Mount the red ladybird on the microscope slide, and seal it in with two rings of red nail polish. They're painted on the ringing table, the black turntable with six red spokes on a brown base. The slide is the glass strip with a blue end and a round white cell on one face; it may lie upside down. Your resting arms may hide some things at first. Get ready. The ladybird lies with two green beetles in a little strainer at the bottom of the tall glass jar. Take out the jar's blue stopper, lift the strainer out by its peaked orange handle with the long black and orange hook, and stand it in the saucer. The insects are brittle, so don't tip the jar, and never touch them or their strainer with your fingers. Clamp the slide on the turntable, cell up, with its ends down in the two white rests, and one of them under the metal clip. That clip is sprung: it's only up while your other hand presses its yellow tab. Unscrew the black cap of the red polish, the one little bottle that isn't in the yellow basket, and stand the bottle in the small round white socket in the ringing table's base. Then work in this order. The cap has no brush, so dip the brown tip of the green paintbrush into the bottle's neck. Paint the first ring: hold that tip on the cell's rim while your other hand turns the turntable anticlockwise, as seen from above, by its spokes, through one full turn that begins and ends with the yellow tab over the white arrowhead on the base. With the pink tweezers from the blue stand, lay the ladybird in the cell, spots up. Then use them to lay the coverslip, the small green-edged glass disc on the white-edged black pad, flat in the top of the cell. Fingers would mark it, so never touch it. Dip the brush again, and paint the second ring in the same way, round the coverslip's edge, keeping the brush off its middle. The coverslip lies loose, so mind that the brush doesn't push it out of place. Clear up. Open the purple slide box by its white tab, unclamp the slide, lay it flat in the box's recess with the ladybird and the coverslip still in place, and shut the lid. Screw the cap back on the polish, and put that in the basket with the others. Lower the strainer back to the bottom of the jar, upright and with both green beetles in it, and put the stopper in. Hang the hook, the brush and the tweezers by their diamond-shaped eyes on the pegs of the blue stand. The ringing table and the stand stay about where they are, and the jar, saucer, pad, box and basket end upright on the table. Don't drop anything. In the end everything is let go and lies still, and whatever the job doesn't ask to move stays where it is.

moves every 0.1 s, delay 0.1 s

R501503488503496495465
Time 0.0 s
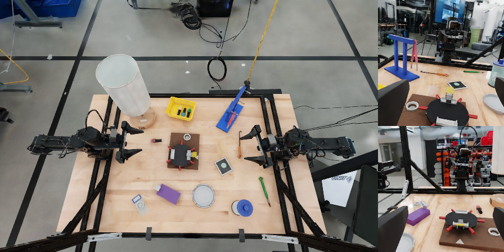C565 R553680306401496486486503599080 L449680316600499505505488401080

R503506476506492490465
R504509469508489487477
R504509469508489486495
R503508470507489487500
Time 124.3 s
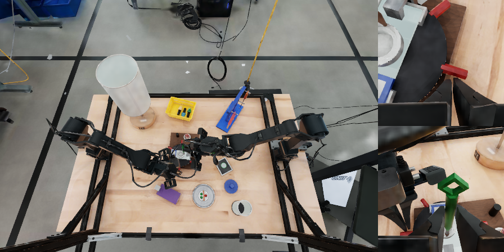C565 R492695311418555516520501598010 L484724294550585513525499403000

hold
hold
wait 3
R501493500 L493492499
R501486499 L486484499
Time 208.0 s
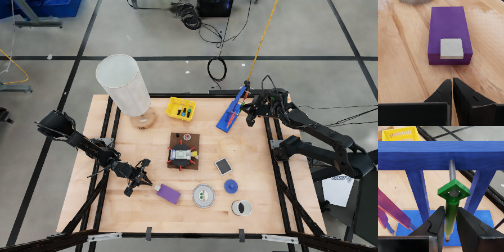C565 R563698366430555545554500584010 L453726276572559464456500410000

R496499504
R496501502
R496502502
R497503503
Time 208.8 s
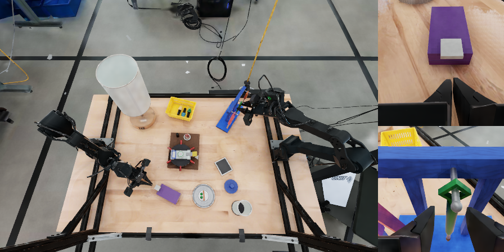C565 R561698368430554546554500584031 L453726276572559464456500410000

hold
hold
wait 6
L506500496
L514500493
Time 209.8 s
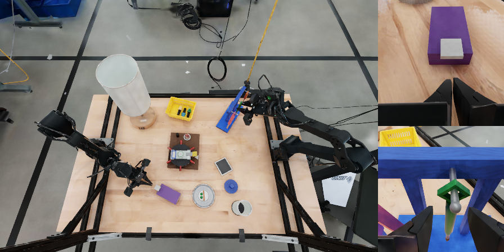C565 R561698368430555546554500584032 L453726275572559464456500410000

L515492492500500501500
L512486494
L511479495501500503500
L511472494502500504500
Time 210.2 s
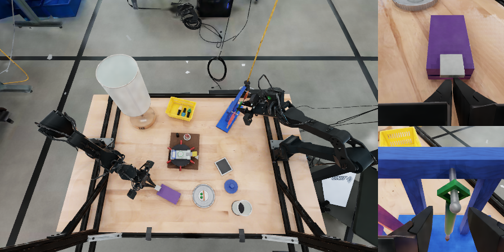C565 R561698368430555546554500584032 L459722273571561465456499410000

L513471493503500505500
L515472493502499505500
L517474491502500505500
L519475490502500505500
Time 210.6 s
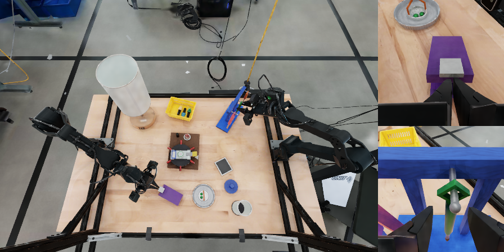C565 R561698368430555546554500584032 L465711270566567468456500410000

L522479490502500505500
L523481489502500505500
L525484488503500505500
L526486487503500505500
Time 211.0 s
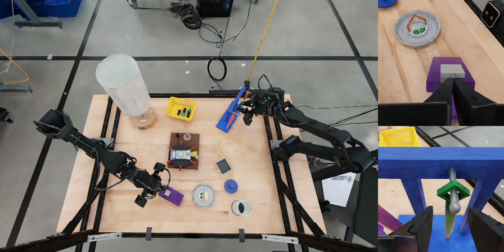C565 R561698368430555546554500584032 L474704265561573470457499410000

L527491487503500505500
L527494487502500505500
L517497492501500503500
L515499493501500502500
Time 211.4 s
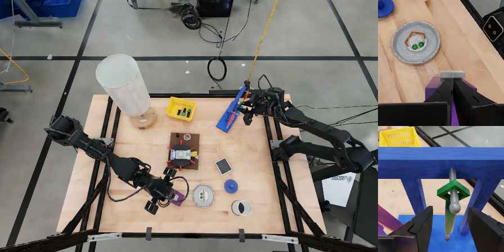C565 R561698368430555546554500584032 L483701260556578472457499410000

L516500492502500503500
L516499492502500503500
L511499495
L509501496
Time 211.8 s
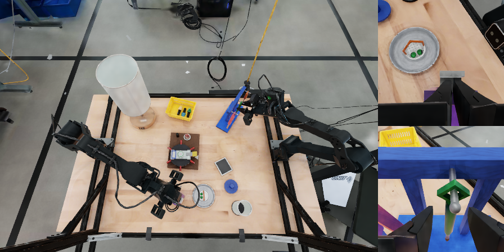C565 R561698368430555546554500584032 L489702258553581474456500410000

L508502496500500501500
L507502496
L506501496501500501500
L506500497
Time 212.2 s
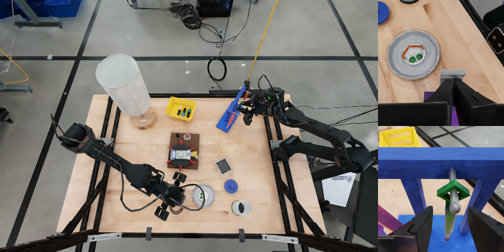C565 R561698368430555546554500584032 L492703256552581474456500410000

L505500498500500501500
L505500498
L505500498500500501500
L504501498
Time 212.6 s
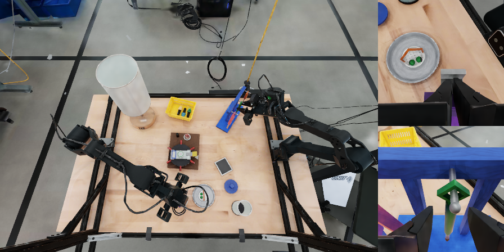C565 R561698368430555546554500584032 L494703255551582475456500410000

L502500499
hold
hold
hold
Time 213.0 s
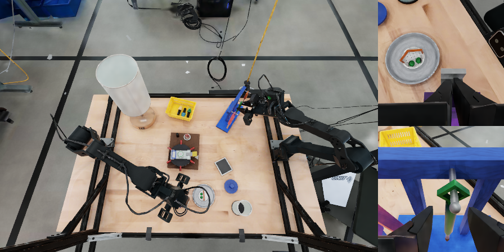C565 R561698368430555546554500584032 L494704255550583475456499410000

hold
R511500492 L489497507
R523501484 L477494513500499500500
R516503475498497499500 L480494525501496501540
R503503471497494498500 L489496534501492502540
R497502475498494498500 L495498531500493501540
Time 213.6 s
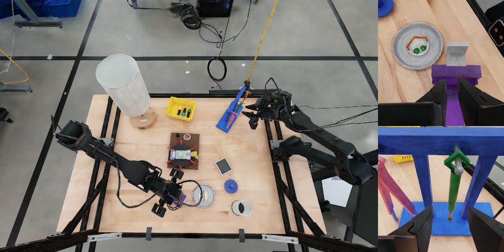C565 R566699359429557542551500586032 L487701264551583478460499408028

R490502474498494497500 L496500524500494501526
R483502471496493497500 L497501521500495501513
R480503468495491497500 L498501522500495501505
R480503469497492497500 L498504526500494501500
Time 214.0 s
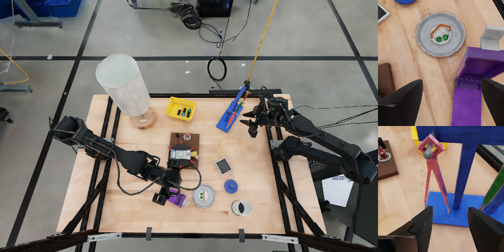C565 R561700348428561532542503591032 L487701273552584482468499405054

R479503469498493497500 L498505531501492501500
R479502470498494497500 L498505534501491501500
R487501483498497498500 L499503520500495500500
R487502483499497498468 L498506521500495500500
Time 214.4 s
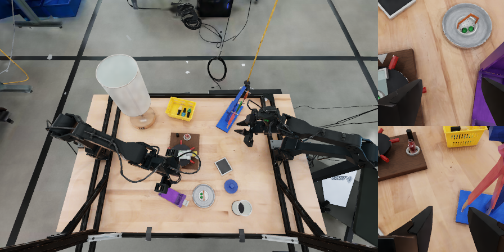C565 R554701337428565524535504594032 L486703285552584488478499403054

R482503477499496498468 L498508528500493501500
R478503471499495498481 L497511537500491502500
R486502483499497499500 L498507523500495501500
R485502482499497499500 L498509521500495500500
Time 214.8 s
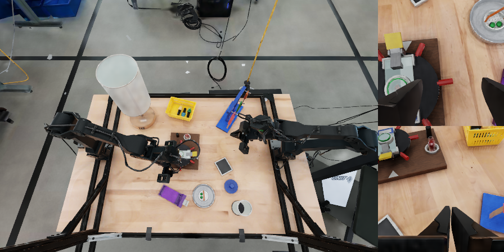C565 R547702329428567520530504595000 L485706296552585493487499401054

R480503477499496498500 L498512527500493500500
R476503471499495498500 L498516535500491501500
R486501484 L498509521501495501500
R485502484500497498500 L499507514500497501500
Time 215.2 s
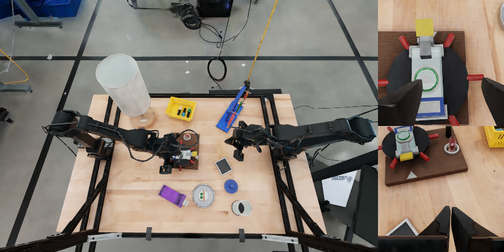C565 R540703320429569515524505597000 L485710306552585497496499400054

R479504480500496497500 L499509515500497501500
R473503474500495498500 L499511520500495501500
R471504477500495498500 L498507512500497500500
R471505478500495497500 L499503504
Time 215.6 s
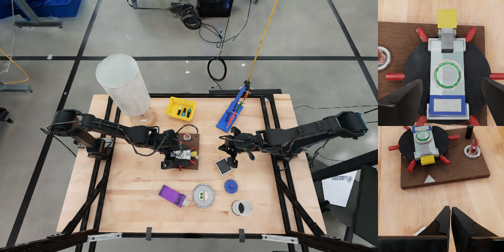C565 R530705311431571511518503598000 L484713312552586500501499400054

R470505479500495497500
R468506484500494498500
R465506489500493498500
R469505493500493498500
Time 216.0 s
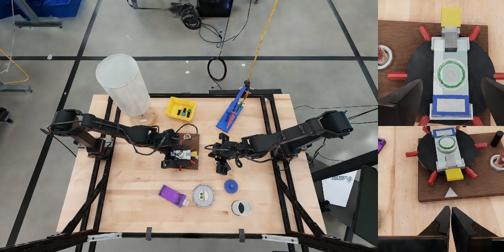C565 R517707305433574506511502599000 L484713312552586500501499400054

R475505499501494498500
R480505505501495498500
R483505507501496498500
R490502503
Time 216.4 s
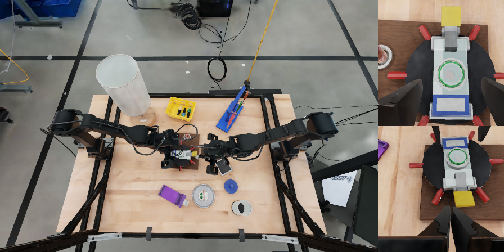C565 R509709306435576501504501600000 L484713312552586500501499400054

R494502505
R495501506500498499500
R494501507
R495501505
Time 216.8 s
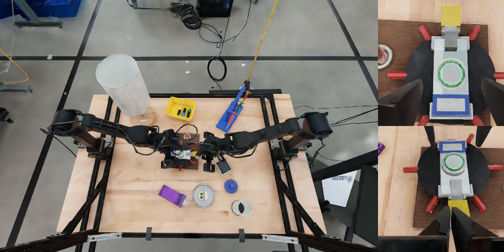C565 R506710308436577500501501600000 L484713312552586500501499400054

R496501504501499500500
R497501504
R497501504
R497501504500499500500
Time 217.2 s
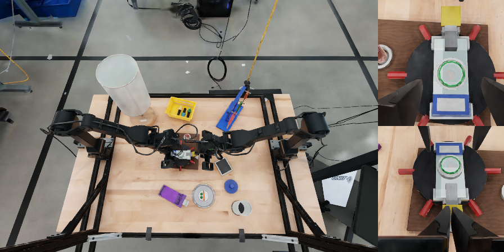C565 R505711310436577501501500600000 L484713312552586500501499400054

R497501503
R498500502
hold
hold
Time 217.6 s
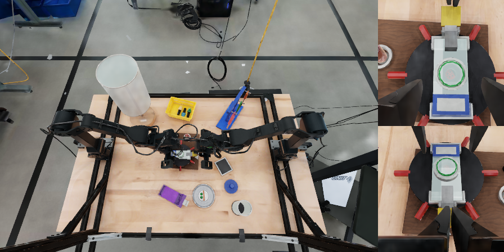C565 R504711311436577500500500600000 L484713312552586500501499400054

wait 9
R501506499 L503505499
R502510499 L506508499
R503512500 L506509499
R502508500 L504505500
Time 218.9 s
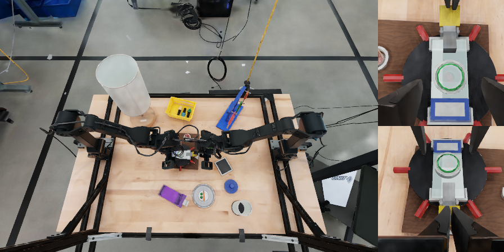C565 R505714311436577500500500600000 L486716311552586499500499400054

R501506500 L503505500
R501505500 L504505500
R501505500 L504505500
R501505501 L503505500
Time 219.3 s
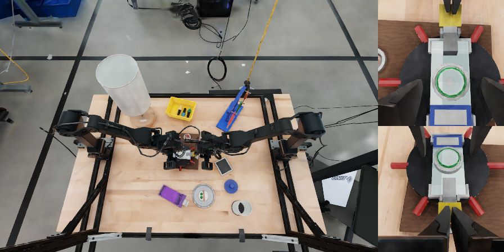C565 R505715311435576500500500600000 L487718311552586500500499400054

R501506500 L503505500
R502507500 L503504500
R502506500 L503503500
R502504500 L502501500500500500475
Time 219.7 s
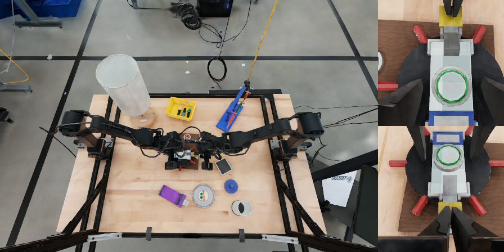C565 R505717311435576500500500600000 L488719311552586500500499400054

R501503501 L500501500500500500475
R501502500 L500500500500500500484
R502502500 L500501500500500500493
R501502500 L500501500500500500493
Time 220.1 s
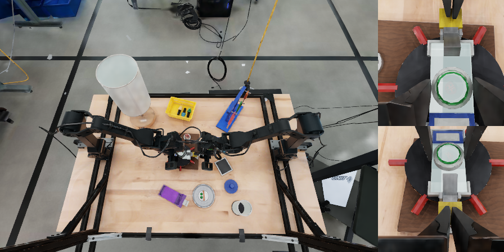C565 R505718311436576500500500600000 L488719311552585500500499400037

R501502500 L500501500500500500493
hold
R501502500
R501502500
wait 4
L499498500
L498495500
L492495500
L487497500
L485497500
L487496500
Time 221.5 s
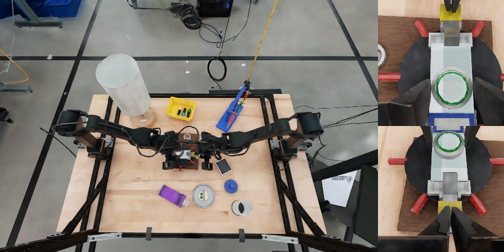C565 R505718311436577500500500600000 L484718312552585500500499400037

L492496500
L495489499
L496482500
L498486500
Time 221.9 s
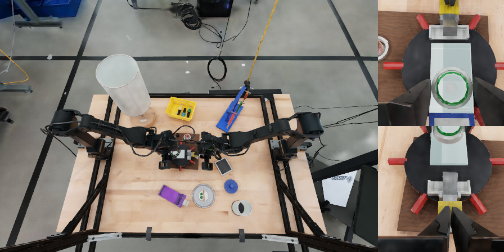C565 R505718311436577500500500600000 L481713311552586499500499400037

L500495500
hold
hold
hold
R500494500 L499497488500503500490
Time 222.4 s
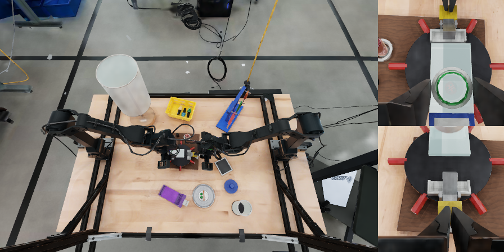C565 R505718311436577500500500600000 L481712311552585499500499400037

R499489500 L497495477500506501490
R498484500 L496494468500509500490
R499483500 L496495466500509500490
R507478504500501504540 L496498467500509500490
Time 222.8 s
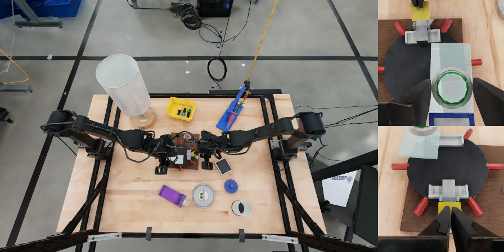C565 R505713311437577500500500600000 L480711300551586494489499401037

R514474509501502509540 L496499470500508500490
R520479514501504514531 L496502469500508500490
R523484517501504517511 L496503465500509499490
R515491513501503512500 L497503476500507499490
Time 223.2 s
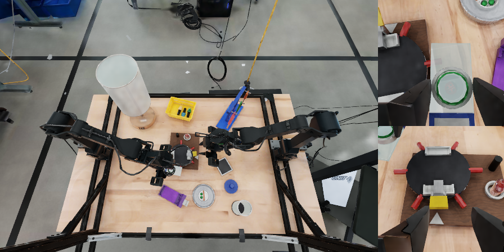C565 R513706316425566504505500600039 L478711287550586488478499403037

R514491512501503512500 L497505477500507500490
R518489514501503514500 L497508471500508500490
R514492511501502511500 L497506476500506500490
R514491510501502511500 L498507477500506500490
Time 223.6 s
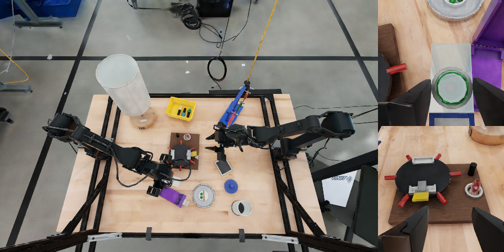C565 R520703321415553508509499600039 L476714277549585483468499405037

R517490512501503513500 L497511473500507500490
R513492510501503510500 L497509477500506500490
R504495504501501504500 L498509482500505500490
R500496500 L499510483500505500490
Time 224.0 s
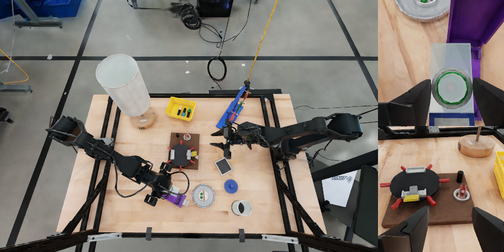C565 R524701324411544510511500599039 L475717269547586480461499408037

R500497500 L498509485500504500490
R499497500 L499509491
R499498500 L500511495
R499497500 L500512497500501500490
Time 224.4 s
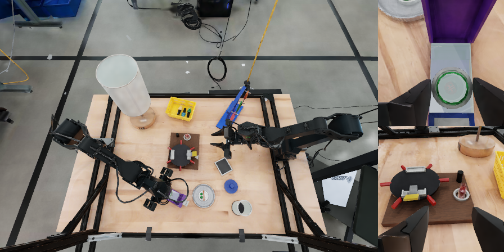C565 R524701324411544511511499599039 L475721265547586477458499409037

R499497500 L500506499
R499498500 L500506500
R499498500 L500506500
R499497500 L500506500
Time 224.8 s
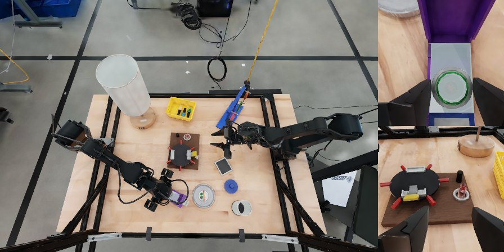C565 R524701324411544511511499599039 L475724264547585477458499409037

R499497500 L500505499
L500505500
R499498500 L499506500
R499497500 L499505500
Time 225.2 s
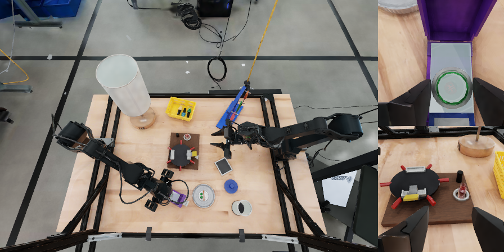C565 R524701324411544511511499599039 L475726264547585477458499409037

R499498500 L500503500
R499497500
R499498500
R499498500
R499498500
R499497500
R499498500
R499498500
R499497500
R499497500
R499498500
R499497500
R499497500
R499497500
R499497500
R499497500
R499497500
R499497500
R499497500
R499497500
R499497500
R499497500
R499497500
R499497500
R499497500
R499497500 L501501500500501499490
R499497500 L502501499499502498490
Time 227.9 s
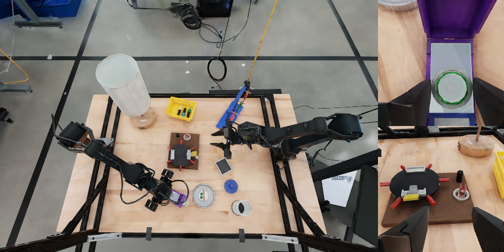C565 R524701324411544511511499599039 L475727264547585477457500410037

R499497500 L501503499
R499497500 L500504499
R499497500 L500504500
R499497500 L500504500
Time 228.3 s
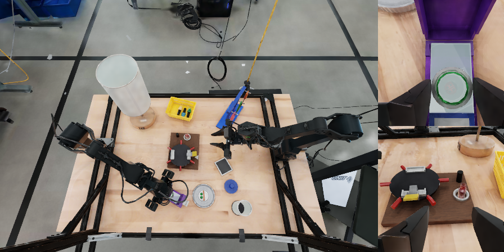C565 R524701324411544511511499599039 L475728264548584476456499410037

R499497500 L500505500
R499497500 L500505500
R499498500 L500502500500500500516
L500501500500500500516
